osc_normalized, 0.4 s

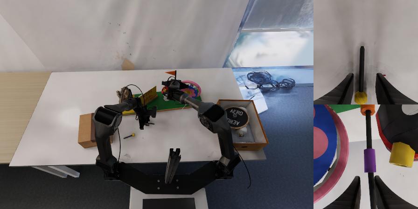R 505 -70 165, 83 -17 -53, 20 98 -1, 17. L 284 115 26, -6 -26 -96, -99 12 3, 28. Camera -196 46 966, 55 1 -84, 0 -100 -1

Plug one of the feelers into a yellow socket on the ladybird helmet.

[-0.063, 0.020, 0.039, 0.002, -0.004, 0.002, 0.65, 0.006, -0.016, -0.058, -0.001, -0.005, 0.000, 0.44]
